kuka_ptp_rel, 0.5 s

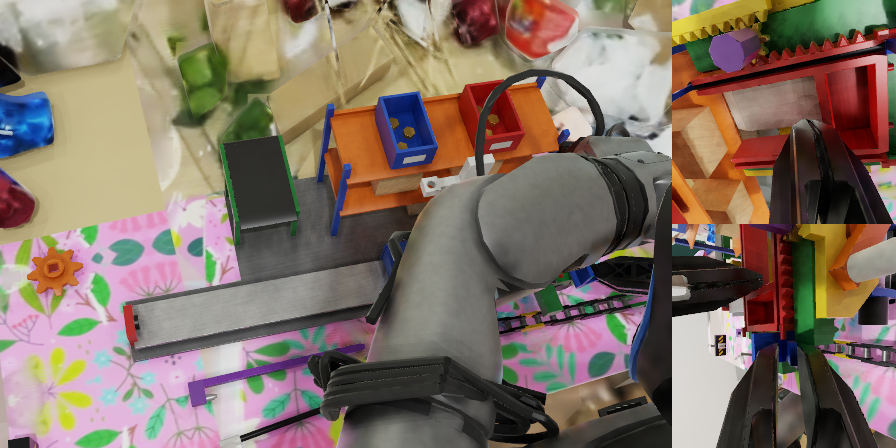R joints 5 -55 2 4 92 49 31, 197 -173 95, 48 76 -44, -2 -50 -87, 10. L joints -105 -15 -100 40 -51 62 -32, 250 -121 96, 19 -4 -98, -95 26 -19, 0. Camera 20 194 715, 40 -21 -89, -28 -95 10

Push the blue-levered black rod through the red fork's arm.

R: PTP_REL {A1 2.36, A2 -2.58, A3 -1.50, A4 0.45, A5 -0.09, A6 0.40, A7 3.62}
R: GRIP(10.1)
L: PTP_REL {A1 -0.13, A2 -0.25, A3 -0.65, A4 1.09, A5 0.07, A6 -0.91, A7 -0.79}
